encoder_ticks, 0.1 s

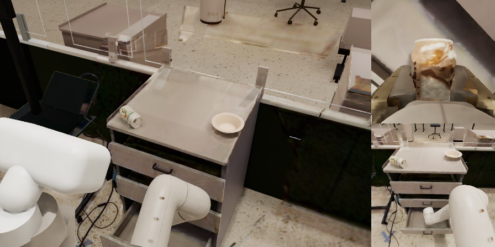R joints 9 63 40 98 -91 39 65, 584 35 257, 39 12 -91, 63 -75 18, 59. Camera -232 -425 1678, 73 29 -62, 38 -93 2
2145,2762,2500,3161,1009,2489,2784,59

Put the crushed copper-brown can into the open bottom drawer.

2132,2868,2507,3064,974,2490,2754,50
